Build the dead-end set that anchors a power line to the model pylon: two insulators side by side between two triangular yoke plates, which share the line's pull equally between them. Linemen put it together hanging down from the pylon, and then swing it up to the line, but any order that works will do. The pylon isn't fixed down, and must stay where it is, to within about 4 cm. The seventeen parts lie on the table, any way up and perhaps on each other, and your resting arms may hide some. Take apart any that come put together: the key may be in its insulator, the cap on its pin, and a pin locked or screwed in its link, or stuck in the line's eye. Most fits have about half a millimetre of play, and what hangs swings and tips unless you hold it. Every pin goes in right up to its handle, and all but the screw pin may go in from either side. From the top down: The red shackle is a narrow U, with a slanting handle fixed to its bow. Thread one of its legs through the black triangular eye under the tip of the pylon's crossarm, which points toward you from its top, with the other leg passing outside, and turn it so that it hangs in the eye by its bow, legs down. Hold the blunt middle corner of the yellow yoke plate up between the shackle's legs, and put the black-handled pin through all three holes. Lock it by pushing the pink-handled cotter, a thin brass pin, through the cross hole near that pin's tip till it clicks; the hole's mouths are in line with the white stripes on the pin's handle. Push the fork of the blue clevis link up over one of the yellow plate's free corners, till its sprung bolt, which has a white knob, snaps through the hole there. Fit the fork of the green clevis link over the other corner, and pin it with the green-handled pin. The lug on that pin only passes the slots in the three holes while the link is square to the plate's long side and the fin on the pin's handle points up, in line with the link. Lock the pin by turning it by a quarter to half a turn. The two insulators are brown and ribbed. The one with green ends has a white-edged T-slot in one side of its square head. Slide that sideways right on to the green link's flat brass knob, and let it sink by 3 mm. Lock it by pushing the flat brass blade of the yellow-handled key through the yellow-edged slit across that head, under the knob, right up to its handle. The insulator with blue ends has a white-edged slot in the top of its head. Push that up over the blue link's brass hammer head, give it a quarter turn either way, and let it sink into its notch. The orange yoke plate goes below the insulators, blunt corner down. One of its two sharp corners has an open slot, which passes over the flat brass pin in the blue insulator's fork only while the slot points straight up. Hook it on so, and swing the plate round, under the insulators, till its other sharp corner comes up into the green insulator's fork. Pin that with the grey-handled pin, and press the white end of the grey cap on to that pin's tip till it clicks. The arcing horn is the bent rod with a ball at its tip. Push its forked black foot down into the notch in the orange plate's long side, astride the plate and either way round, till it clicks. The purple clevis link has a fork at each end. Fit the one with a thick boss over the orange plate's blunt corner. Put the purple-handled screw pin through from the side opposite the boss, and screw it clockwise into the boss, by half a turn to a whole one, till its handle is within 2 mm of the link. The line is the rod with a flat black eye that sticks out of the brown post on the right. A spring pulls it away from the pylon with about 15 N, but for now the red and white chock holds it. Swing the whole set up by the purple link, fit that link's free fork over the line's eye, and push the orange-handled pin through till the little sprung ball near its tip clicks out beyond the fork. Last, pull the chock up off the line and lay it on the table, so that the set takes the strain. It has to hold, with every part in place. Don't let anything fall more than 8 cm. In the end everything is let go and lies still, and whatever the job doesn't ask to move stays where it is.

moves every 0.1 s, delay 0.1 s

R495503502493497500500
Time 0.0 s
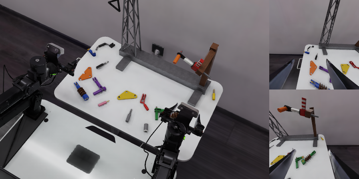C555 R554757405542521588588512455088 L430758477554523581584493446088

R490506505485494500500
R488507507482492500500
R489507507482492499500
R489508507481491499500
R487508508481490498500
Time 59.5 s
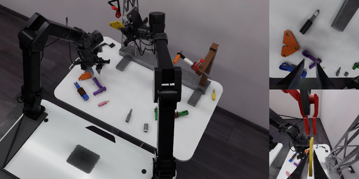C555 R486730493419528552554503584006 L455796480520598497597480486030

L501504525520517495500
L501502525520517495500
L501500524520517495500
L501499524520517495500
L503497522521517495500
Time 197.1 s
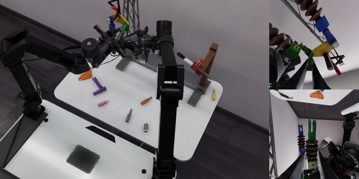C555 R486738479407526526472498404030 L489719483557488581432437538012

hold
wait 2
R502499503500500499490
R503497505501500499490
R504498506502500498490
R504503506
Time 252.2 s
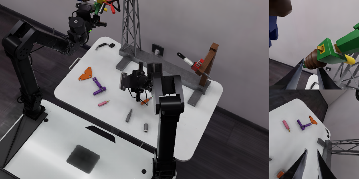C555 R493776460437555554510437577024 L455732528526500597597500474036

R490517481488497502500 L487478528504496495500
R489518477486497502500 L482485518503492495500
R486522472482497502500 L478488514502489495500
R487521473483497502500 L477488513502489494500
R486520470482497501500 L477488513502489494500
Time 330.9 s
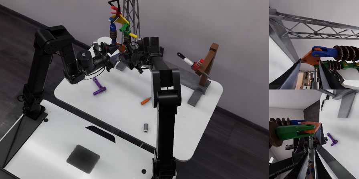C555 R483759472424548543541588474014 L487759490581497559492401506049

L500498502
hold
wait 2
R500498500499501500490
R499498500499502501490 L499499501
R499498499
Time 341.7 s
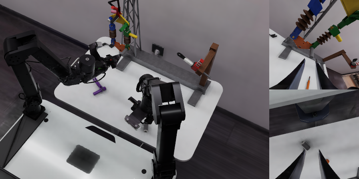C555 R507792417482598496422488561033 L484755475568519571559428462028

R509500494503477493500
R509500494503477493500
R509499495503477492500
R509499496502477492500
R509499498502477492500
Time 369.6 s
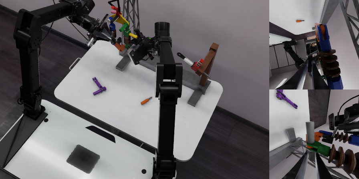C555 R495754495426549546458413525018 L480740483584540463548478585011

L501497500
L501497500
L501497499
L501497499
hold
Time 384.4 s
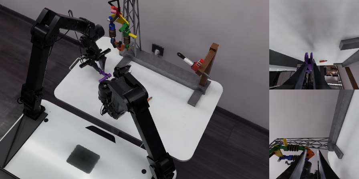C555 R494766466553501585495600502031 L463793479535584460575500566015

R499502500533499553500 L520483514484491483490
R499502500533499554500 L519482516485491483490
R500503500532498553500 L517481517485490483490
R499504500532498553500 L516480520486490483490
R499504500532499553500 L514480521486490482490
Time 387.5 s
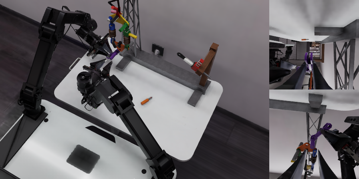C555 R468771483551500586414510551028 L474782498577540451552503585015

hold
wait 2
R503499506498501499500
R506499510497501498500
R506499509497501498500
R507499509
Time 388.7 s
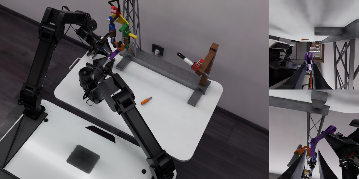C555 R471771488553502585416514552028 L474782498577540451552503585015

R503501506
R501500503
hold
hold
hold
R499500501501499501471
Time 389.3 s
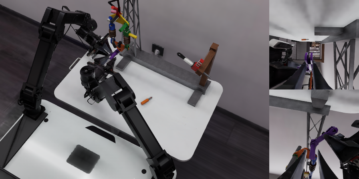C555 R472771490553502585416515552028 L474782498577540451552503585015

R500500501501500501471
R500499501501500501484
R500499501500500500487
R500500500500500500487
R501500500500500500487
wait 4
R499500499
R499500498
R499500498488500481490
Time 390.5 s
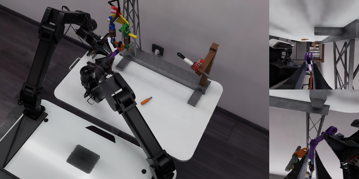C555 R472771490552502585415514551013 L474782498577540451552503585015

R499500498476500461490
R499500499468500448490
R499500499465500444490
R499500499465500444490
R500500499465500443490
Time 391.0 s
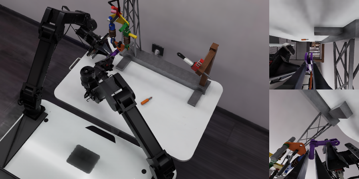C555 R472774489553502585449581529014 L474782498577540451552503585015

R500499499464500443490
R500499499464500443490
R500500499464501443490
R500500499465500443490
R501499500464500443490
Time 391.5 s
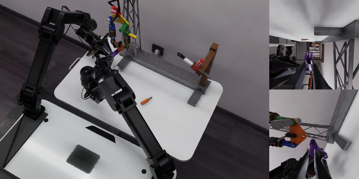C555 R473775488553502585521596484014 L474782498577540451552503585015

R501499500465500443490
R501500500464500442490
R500499500465500443490
R500500498477501463490
R499501496488501482490
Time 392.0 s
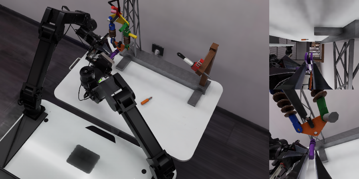C555 R475774487553501585580533449014 L474782498577540451552503585015

R499501496484501476490
R500501497475500460490
R500501498468500449490
R500500498466500446490
R500501499466500445490
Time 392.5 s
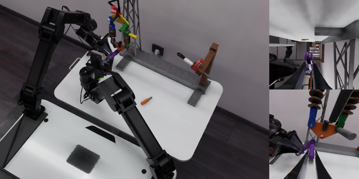C555 R476772486553501585579463451014 L474782498577541451552503585015

R500501499466501445490
R500500499466501446490
R500501499466501446490
R500501500466500446490
R500501500466500446490
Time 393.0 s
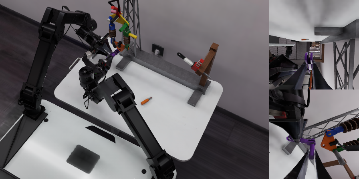C555 R475770486553500585527405484014 L474782498577540451552503585015

R500502500466500446490
R501502500466500446490
R501502500466500446490
R500502500466500446490
R500502499466500446490
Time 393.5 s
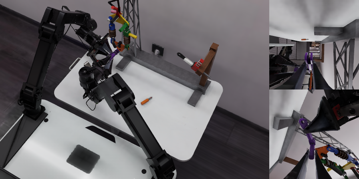C555 R473769487552501585450420532014 L474782498578540451552503585015

R501502499466500445490
R500501499478500464490
R499500498490500483490
R499500498497501495490
hold
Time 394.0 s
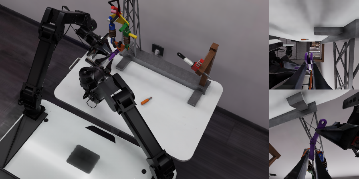C555 R471770488552502586418471550014 L474782498578540451552503585015

hold
hold
hold
R498500498
R498500497
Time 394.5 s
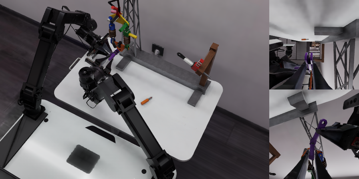C555 R471770488552501585418472550014 L474782498577540451552503585015

R498500496
R498500496
R499500497
hold
hold
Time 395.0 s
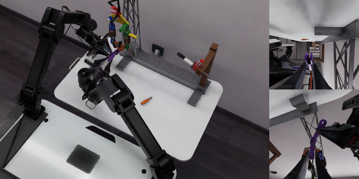C555 R470770486552501585418472551014 L474782498577540451552503585015

hold
R497499496
R495499492
R493499489
R492498488
R494497490 L501498500
R495495490
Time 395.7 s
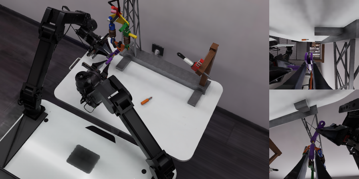C555 R468772482552502586418474550014 L474782498577540451553503585015

R503487491
R509483492502500501490
R510483496
R509485498 L501498499501500499490
R507487498 L502497499
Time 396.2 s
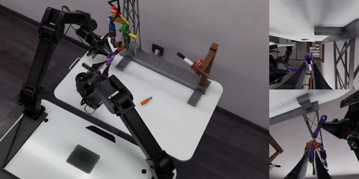C555 R469767479552501585418473551014 L475781498577540451553502585015

R506487498501499500490 L502497500
R506489498 L503498499
R505490499 L502498498501500500490
R503492500 L502498499
R501494501 L503497499
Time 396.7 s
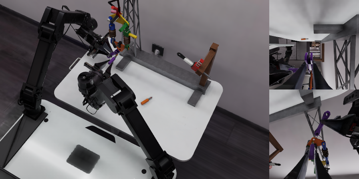C555 R472764477552501585418474550014 L475780498578540452552500585015

R501496501 L504496499501500499490
R501497501 L504495498
R501496502 L502497499
R500496502
R500497501
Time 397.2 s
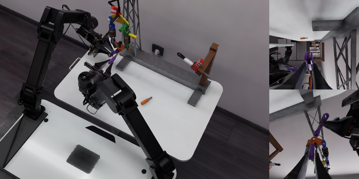C555 R472763477552501586418473550014 L476778497578540453552498585015

R500498501
hold
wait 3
L501499499
L502498498
L503497498
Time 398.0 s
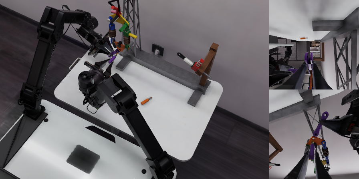C555 R472763477552500586418473550014 L476778497578540452552499585015

L503496499
L502497500
L502497500
L503495499
L504494498
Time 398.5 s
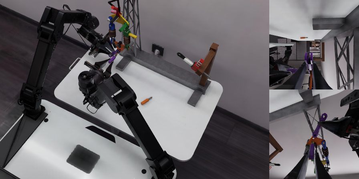C555 R472763477552500586418473550014 L477777496578540452552499585015

L505493497
L504493497
L504493498
L504493498
L503496499
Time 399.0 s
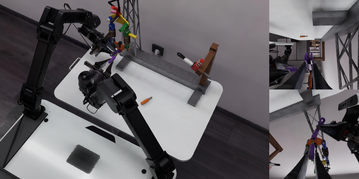C555 R472763477552500586418473550014 L479775495578540452552499585015

L502498500
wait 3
R501500502 L500499501
R503499505500499501490 L500498500
R503500505
R503500505
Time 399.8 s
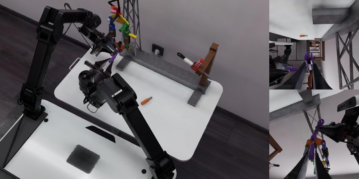C555 R473762478551501586417473549014 L480774495578540452552499585015

R504500506499499500490
R503500505
R501500503
hold
hold
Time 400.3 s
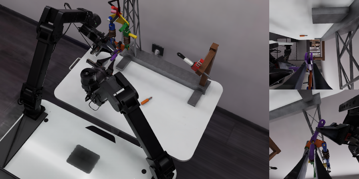C555 R474762481550502586417473549014 L480773495578540452552499585015

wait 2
R500500500
hold
R501500501
R501500502
R502500503
R503500504
R504500504
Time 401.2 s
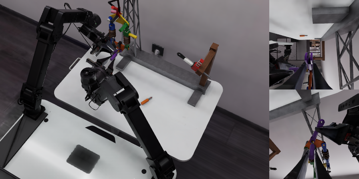C555 R474762481550502587417473549014 L480773495578540452552499585015

R503500504
R502501503
R502501503
R502501502
R502501502
R502501502
R502501502
R502501502
R502501502
R502501501
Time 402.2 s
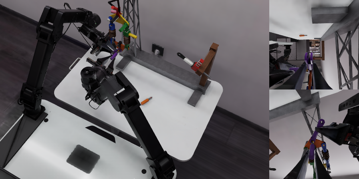C555 R474762482550502587417473548014 L480773495579540453552499585015

R501501501
hold
hold
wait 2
R497500497 L500500502
R494500496 L500500504
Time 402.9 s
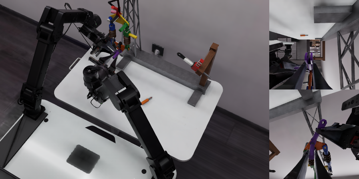C555 R476762483551502586417473549014 L480773494578540452553500585015

R496500497 L500500504
R498500498 L500500503
L500500502
hold
R501500502
R502500504
R503500505
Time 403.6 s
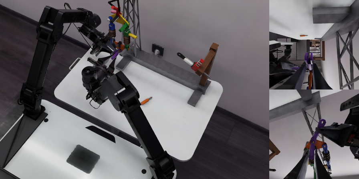C555 R475762482550502586417473549014 L480773495578540452552499585015

R504500506
R505500507
R505500507
R503500505
R502500504
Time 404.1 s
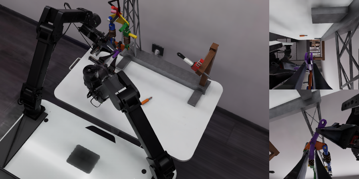C555 R476762484550502586417473549014 L480773495578540453552498585015

R501500502
R501500502
R502500502
R502500502
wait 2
R501500502
R501500503
R501500502512500520490
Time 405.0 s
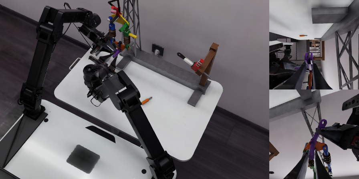C555 R477762485550502586417473549014 L480773495578540453552499585015

R501500502524500540490
R501500501531500552490
R501500501533500555490
R501500501533500556490
R500500501534500557490
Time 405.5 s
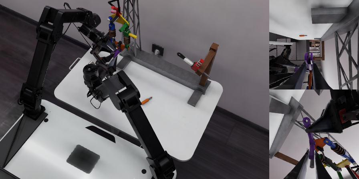C555 R478761484551501586454416528014 L480773495579540453552499585015

R500500501534500557490
R501499501533500556490
R501500501533500556490
R500500501533500557490
R500499501534500557490
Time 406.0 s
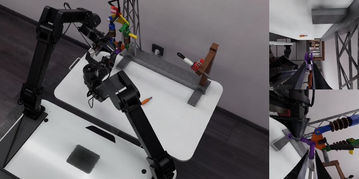C555 R480762483552500586536409479014 L480773495578541453552499585015

R501499501533500556490
R501499501533500556490
R500499501534500556490
R502500502522500536490
R502501504510500517490
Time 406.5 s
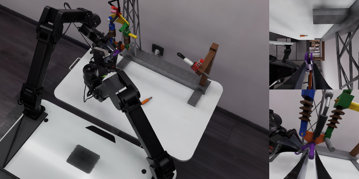C555 R481765483553501585584488447013 L480773495578540452552500585015

R502501504514499523490
R502501503523499538490
R501501503530499549490
R501501502531499552490
R501501502532499553490
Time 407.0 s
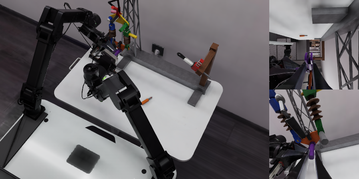C555 R480766484553502585577541451013 L480773495578540453552499585015

R501501502531499553490
R501501501531500552490
R501501501531500552490
R501501501531500552490
R501501501531500552490
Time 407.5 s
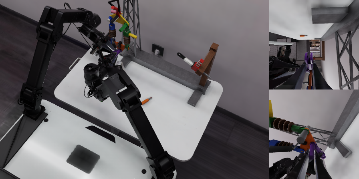C555 R478767485553503585515598488014 L480773495578540453552499585015

R501502501531500552490
R501502501531500551490
R501502500531500551490
R501502500531500552490
R500502500531500552490
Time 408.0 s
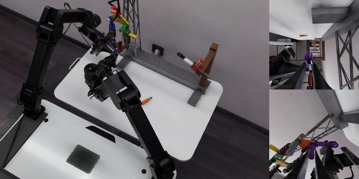C555 R477765486552503586441573534014 L480773495578540452552499585015

R500503500531500552490
R500502500519500533490
R500503500508499515490
R500503500501499503490
R499503500
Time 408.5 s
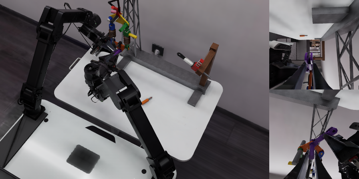C555 R477763487551502586416520550014 L480773495578540452552499585015

R499503500
R499503500
R499503500
R500502500
hold
R500502499
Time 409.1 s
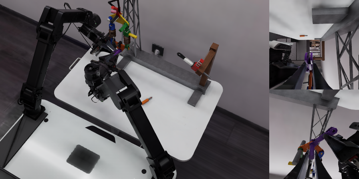C555 R477763487551502586415520549014 L480773495578540453552499585015

R500502499
hold
R500501500500501500515 L500500500500500499515
R500501500500501500515 L500500500500500499515
R501500499500501500512 L500500500500500500513
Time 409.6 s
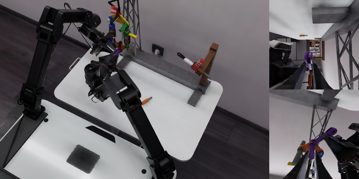C555 R477764487550503587415521548020 L480773495579539452552499585021

R502496499502502502500 L498504501
R502495499502502502500 L498505501502500502500
R502495499502502501500 L498505502
R501496499 L498503501
R498506492
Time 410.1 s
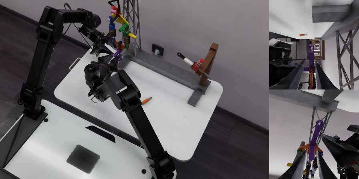C555 R477764487550503586415521549027 L480773495579539452552499585029

R495517484
R492520484493496496500
R491516488487492492500
R495510493483490490500
R497507495483490490500
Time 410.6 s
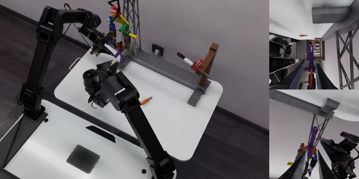C555 R475770481547508588415531542027 L480774495579540452552498585029

R499511494482490489500
R502514494482491488500
R505513494482491488500
R506513494482491487500
R507513494482491486500
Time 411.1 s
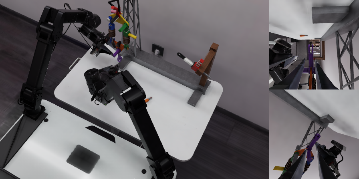C555 R476775478537525589417552520027 L480773495579540453552498585029

R508513493482491486500
R509513493482491486500
R510512493482491486500
R511512493482490486500
R512513493481490486500
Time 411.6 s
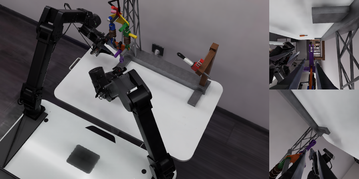C555 R480780475532542585428569493027 L480773495579540453552498585029

R512512492482489486500
R511512492482489486500
R511510492482488487500
R512511492482488487500
R512509492483488487500
